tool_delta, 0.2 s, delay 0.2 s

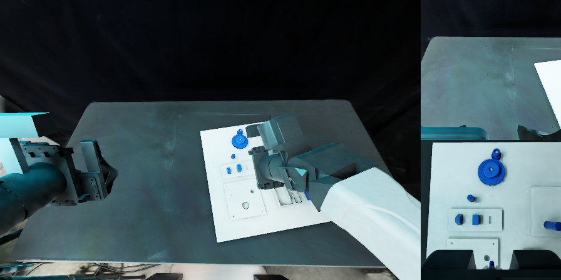R 130 457 136, -8 91 40, 99 2 17, 9. L -243 319 109, -1 67 75, 100 1 1, 74. Camera 552, -2 86 51, 100 2 0

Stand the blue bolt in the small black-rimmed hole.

R481493513499500501491 L500500500500500500500
